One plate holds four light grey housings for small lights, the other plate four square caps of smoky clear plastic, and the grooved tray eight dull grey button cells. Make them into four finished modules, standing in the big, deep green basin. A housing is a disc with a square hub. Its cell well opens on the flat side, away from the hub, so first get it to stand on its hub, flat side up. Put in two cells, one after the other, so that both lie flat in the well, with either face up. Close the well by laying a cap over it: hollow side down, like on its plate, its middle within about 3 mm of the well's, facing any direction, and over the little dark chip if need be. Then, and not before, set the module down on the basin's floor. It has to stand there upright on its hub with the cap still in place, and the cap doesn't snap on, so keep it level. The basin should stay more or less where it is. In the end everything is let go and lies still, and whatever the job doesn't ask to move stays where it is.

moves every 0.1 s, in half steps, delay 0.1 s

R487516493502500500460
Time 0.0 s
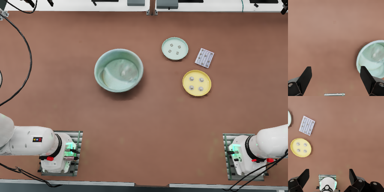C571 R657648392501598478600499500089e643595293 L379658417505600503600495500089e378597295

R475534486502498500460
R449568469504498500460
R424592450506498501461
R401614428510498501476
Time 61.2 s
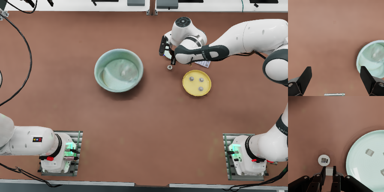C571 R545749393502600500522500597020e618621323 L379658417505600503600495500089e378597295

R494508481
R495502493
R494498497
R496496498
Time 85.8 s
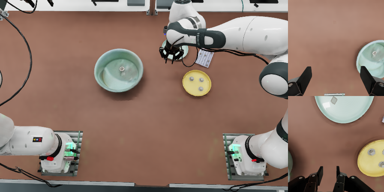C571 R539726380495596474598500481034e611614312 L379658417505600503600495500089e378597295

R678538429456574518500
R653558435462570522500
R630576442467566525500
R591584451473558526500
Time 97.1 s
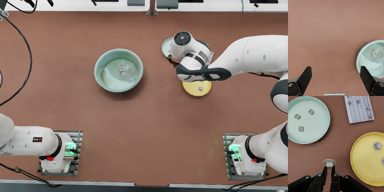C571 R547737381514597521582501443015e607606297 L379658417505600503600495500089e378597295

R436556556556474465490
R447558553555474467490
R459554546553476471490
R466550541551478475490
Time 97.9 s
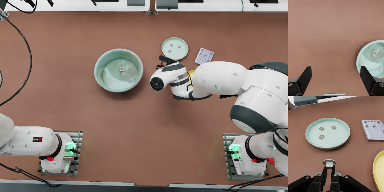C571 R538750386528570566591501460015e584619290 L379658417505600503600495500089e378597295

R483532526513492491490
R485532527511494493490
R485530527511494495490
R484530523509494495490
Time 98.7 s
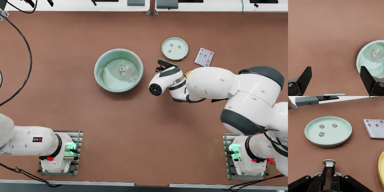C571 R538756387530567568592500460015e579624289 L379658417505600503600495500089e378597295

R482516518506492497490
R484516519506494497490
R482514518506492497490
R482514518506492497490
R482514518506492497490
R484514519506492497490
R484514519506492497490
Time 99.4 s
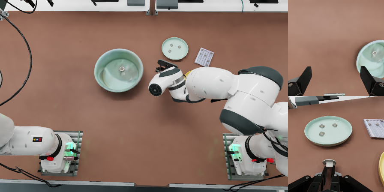C571 R538756388529566569592500461015e579625289 L379658417505600503600495500089e378597295

R486514517506494497490
R487512513504496496490
R487508513504496498490
R489506511504496498490
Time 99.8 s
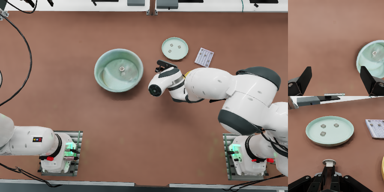C571 R537757388529566570592500461015e578626289 L379658417505600503600495500089e378597295

R491506511504496498490
R491508509504496496490
R491508509504496496490
R486512515504496496490
R482514520504496496490
R484514519504496496490
R486514517
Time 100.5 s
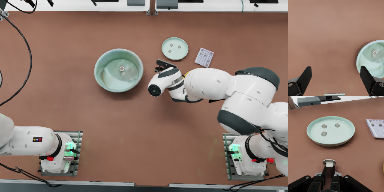C571 R536757389529565570592500462014e578627290 L379658417505600503600495500089e378597295

R495510510
R502506502
R502506502
R502506502
R502506502
R502506502
R502506502
R502506502
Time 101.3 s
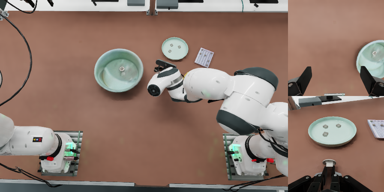C571 R536757390529565571593500462014e577628290 L379658417505600503600495500089e378597295

R502506500
R502506500
R502506500
R502504500
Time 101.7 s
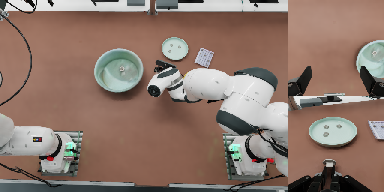C571 R536757390528564571593500463014e577628290 L379658417505600503600495500089e378597295

R502504500
R502504500500500500536
R502504500500500500536
R502504500500500500536
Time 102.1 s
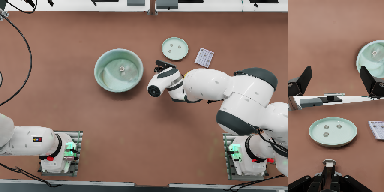C571 R536757390528564571593500463020e577628289 L379658417505600503600495500089e378597295

R500502500500500500525
R498498500500500502513
R496498502
R496496502
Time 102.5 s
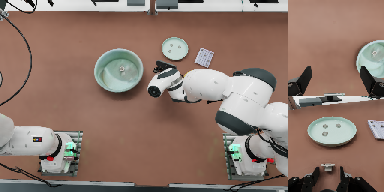C571 R536758390529564571593499463050e577628290 L379658417505600503600495500089e378597295

R496496502
R496496502
R496496502
R496496502
R496496502
R496496500
R497482506
R501466512
R506458523
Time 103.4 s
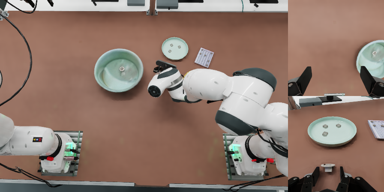C571 R536758390529564571593500463050e577628290 L379658417505600503600495500089e378597295

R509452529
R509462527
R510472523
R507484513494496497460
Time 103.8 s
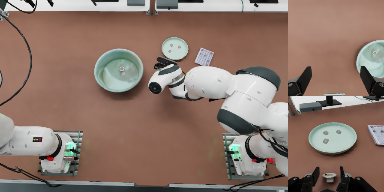C571 R537753394529563572592502462050e578627290 L379658417505600503600495500089e378597295

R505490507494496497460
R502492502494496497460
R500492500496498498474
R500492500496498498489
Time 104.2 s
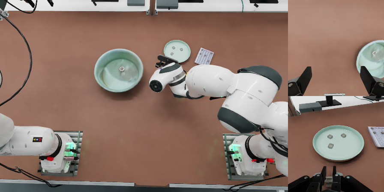C571 R538753396529563572593501462014e579626291 L379658417505600503600495500089e378597295

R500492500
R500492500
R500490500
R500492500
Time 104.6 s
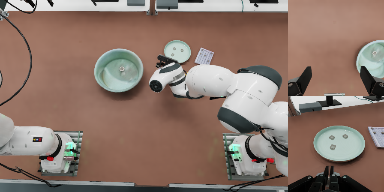C571 R538753396529563572593501462009e579626291 L379658417505600503600495500089e378597295

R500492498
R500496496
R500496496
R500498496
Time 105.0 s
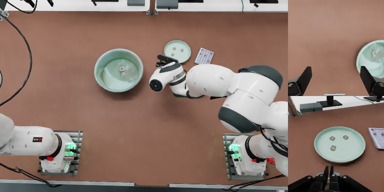C571 R538752396528563572593501463009e579626291 L379658417505600503600495500089e378597295

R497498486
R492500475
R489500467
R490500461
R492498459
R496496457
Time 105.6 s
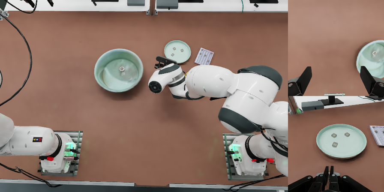C571 R535753393527564572593500464009e579626290 L379658417505600503600495500089e378597295

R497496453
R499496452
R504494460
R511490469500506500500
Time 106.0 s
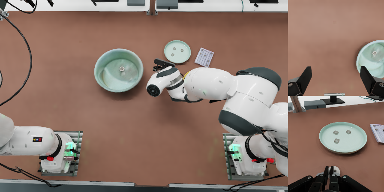C571 R533753389527564572594500466009e578626289 L379658417505600503600495500089e378597295

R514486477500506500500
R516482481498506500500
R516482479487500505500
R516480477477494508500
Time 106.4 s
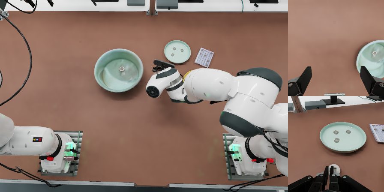C571 R532752388526564572594500466009e579624288 L379658417505600503600495500089e378597295

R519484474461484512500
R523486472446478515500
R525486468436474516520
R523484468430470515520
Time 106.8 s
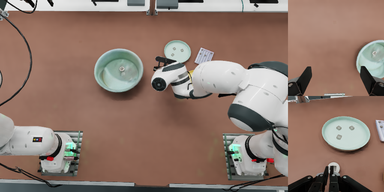C571 R533751387517576562597499474009e586619292 L379658417505600503600495500089e378597295

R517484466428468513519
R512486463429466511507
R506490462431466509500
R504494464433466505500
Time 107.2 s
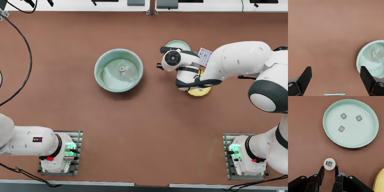C571 R535749385505594534600498491028e600613303 L379658417505600503600495500089e378597295

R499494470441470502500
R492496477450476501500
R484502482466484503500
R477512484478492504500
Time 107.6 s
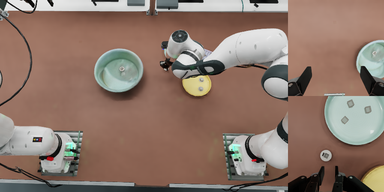C571 R539747382502600508600498506028e609613310 L379658417505600503600495500089e378597295

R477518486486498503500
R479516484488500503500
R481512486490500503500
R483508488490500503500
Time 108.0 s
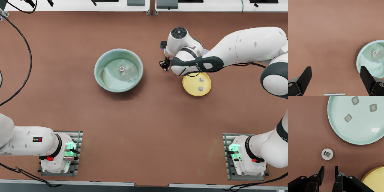C571 R538747382501600504600498509028e609614312 L379658417505600503600495500089e378597295

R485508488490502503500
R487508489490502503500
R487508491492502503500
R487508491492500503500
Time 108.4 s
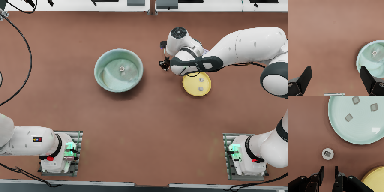C571 R538747381501600504600498509028e609614312 L379658417505600503600495500089e378597295

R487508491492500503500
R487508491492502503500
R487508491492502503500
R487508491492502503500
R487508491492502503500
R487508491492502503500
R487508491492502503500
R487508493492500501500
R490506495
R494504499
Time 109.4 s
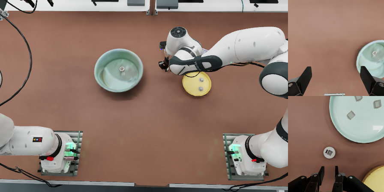C571 R536748380501600501600499509028e609615313 L379658417505600503600495500089e378597295

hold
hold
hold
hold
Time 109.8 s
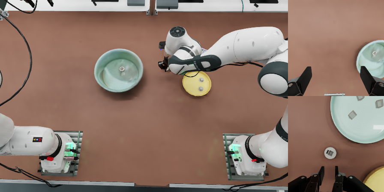C571 R536749380501600500600499509028e609616313 L379658417505600503600495500089e378597295

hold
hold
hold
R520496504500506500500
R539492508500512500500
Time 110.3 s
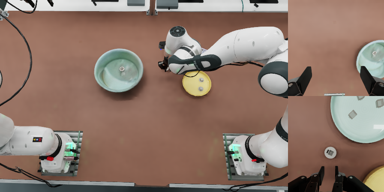C571 R536748380500600500600500509028e609616313 L379658417505600503600495500089e378597295

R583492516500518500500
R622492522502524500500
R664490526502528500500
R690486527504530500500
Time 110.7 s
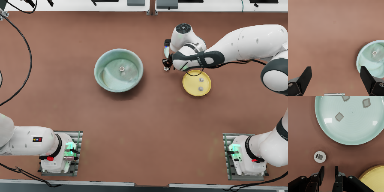C571 R545749384500600498600500500028e613615314 L379658417505600503600495500089e378597295

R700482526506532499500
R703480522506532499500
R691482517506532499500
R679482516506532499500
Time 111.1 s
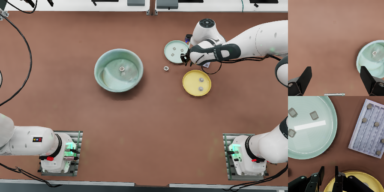C571 R573749392500600498599500484028e622610313 L379658417505600503600495500089e378597295

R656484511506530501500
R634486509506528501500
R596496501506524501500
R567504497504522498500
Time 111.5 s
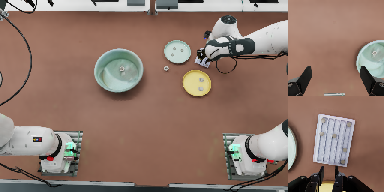C571 R597749396500600498595500469028e629607312 L379658417505600503600495500089e378597295

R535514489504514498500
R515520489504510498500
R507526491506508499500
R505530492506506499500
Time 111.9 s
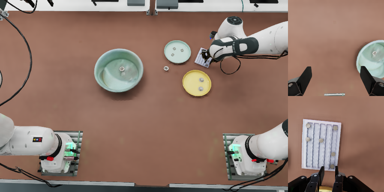C571 R603751396500600498593499464028e631607312 L379658417505600503600495500089e378597295

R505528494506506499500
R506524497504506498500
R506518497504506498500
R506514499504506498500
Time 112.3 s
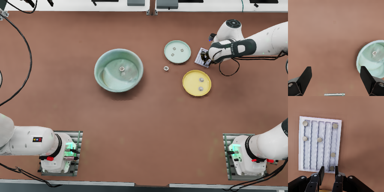C571 R602755395499600498593500464028e631609314 L379658417505600503600495500089e378597295

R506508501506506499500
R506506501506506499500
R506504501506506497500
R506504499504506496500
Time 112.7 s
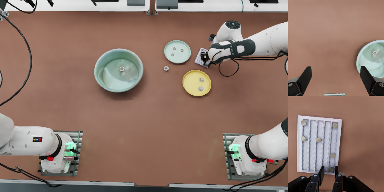C571 R602756395499600498593500464028e631610315 L379658417505600503600495500089e378597295

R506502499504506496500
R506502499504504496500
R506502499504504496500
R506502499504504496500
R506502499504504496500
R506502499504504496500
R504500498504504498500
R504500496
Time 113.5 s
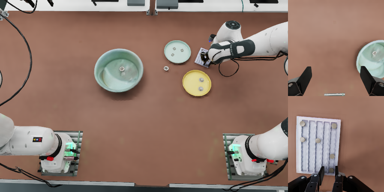C571 R603757395499600499593500463028e630610315 L379658417505600503600495500089e378597295

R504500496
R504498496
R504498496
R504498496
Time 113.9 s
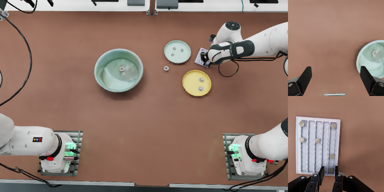C571 R603757395499600499593500462028e630610315 L379658417505600503600495500089e378597295

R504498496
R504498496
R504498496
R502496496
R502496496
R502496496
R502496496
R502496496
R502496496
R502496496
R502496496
